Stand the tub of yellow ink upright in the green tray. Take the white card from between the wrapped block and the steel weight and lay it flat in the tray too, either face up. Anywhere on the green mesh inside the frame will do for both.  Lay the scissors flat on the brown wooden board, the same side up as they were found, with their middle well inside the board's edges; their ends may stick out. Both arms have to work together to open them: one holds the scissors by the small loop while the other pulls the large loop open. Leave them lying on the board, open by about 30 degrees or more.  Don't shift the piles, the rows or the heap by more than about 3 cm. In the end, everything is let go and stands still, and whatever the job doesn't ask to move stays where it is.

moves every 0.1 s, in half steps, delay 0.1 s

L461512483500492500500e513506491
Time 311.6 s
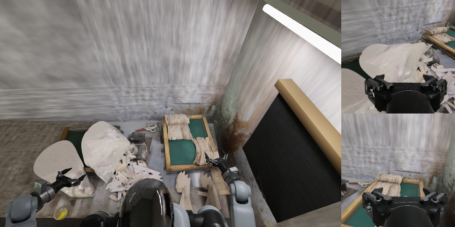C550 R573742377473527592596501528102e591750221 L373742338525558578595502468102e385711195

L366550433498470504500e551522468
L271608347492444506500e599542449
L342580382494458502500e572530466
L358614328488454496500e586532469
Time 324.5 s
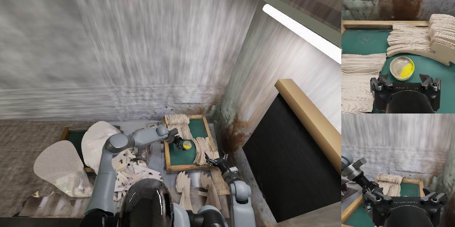C550 R573742377473527592596501528102e591750221 L529797409554583510516502401086e430688350

L270482521492512567500e509400491
L238448532492500572500e508394484
L240414531492488567500e507396478
L270396521493482559500e509410474
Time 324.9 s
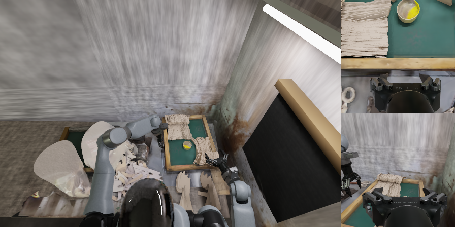C550 R573742377473527592596501528102e591750221 L478788412508600501513500401086e431669347

L321400514495480545500e508430477
L394432507499486526500e506458484
L459470505500494510500e503484493
L492494499
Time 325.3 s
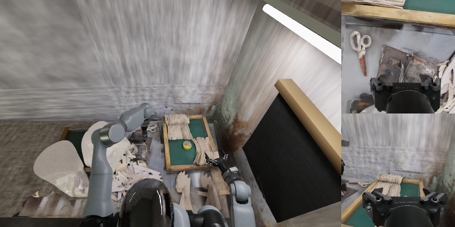C550 R573742377473527592596501528102e591750221 L454773414487599499523502403086e432658344

hold
hold
hold
L504512495508502501460
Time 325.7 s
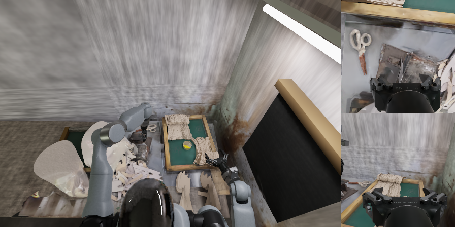C550 R573742377473527592596501528102e591750221 L454773414486599499523502403086e431657344

L506520491517504503460
L513526476515506504460
L514522475512504504460
L509524479514502502464
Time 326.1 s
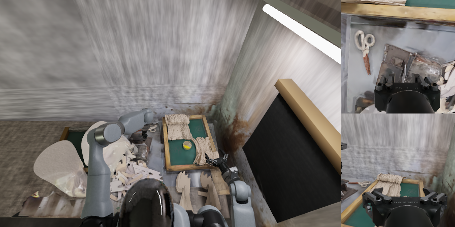C550 R573742377473527592596501528102e591750221 L455778413484598511521514403033e429654342

L496524488516502506476
L493530483516502506491
L497526485514502502500
L495526486513500505500
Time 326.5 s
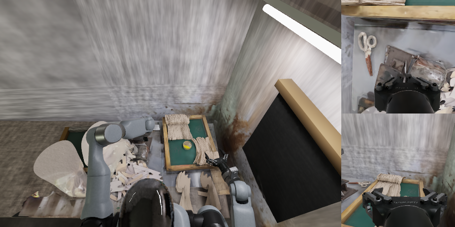C550 R573742377473527592596501528102e591750221 L455783412482595524519528406008e431651340

L495524493518500504500e513494498
L497524492515502504500
L495522489512500504500
L497520495508500501500
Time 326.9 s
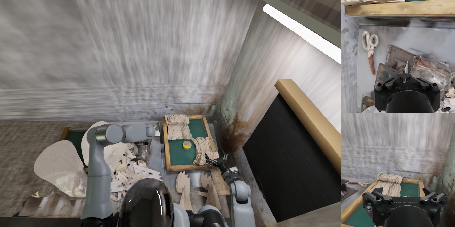C550 R573742377473527592596501528102e591750221 L454787412478591536519540410008e432650340

L501522494503500500500e517504503
L498518501503500500500e520502503
L496514505504502502500
L495512503
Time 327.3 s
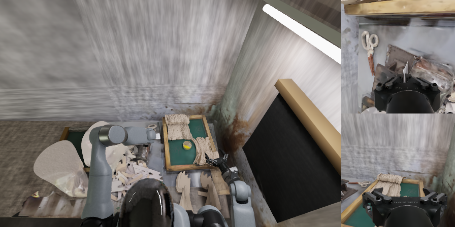C550 R573742377473527592596501528102e591750221 L453790412478589539518543411008e433652341

L497512500503498500500
L498508501
L499508498
L500510500
